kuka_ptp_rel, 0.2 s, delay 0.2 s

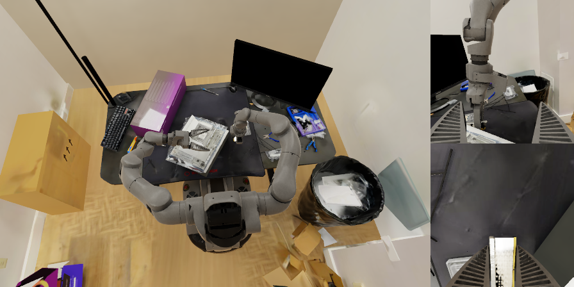R joints 11 -26 -134 -72 -22 27 37, 591 -168 33, 20 -2 -98, 6 100 0, 40. L joints 13 47 121 -61 -83 -50 -66, 489 31 218, -3 -98 -18, -99 6 -14, 118. Camera -196 29 1476, 46 -3 -89, -9 -100 -2

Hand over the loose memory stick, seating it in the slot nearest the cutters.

R: PTP_REL {A1 1.77, A2 -1.29, A3 2.39, A4 4.20, A5 13.58, A6 1.86, A7 8.11}
R: GRIP(34.2)
L: GRIP(118.9)
